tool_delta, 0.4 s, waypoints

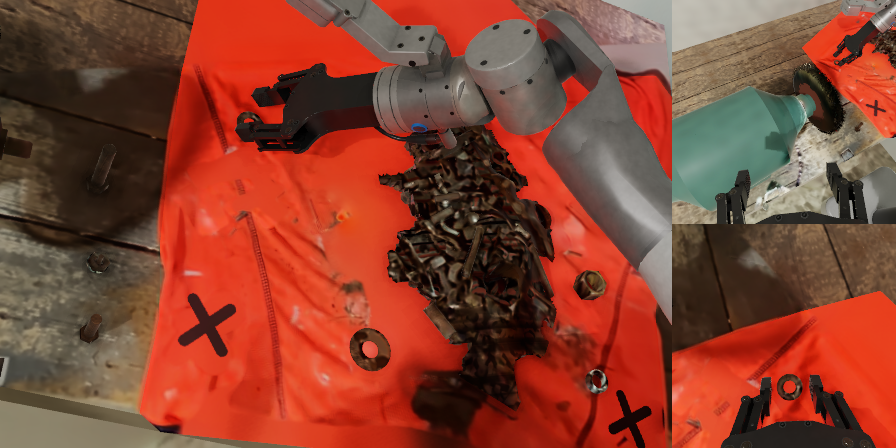R 213 705 477, -58 79 21, 33 0 94, 37. L -177 428 198, 39 58 71, 88 -2 -47, 72. Camera 727, 34 83 44, 92 -38 0

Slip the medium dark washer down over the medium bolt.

R495500507500500500493
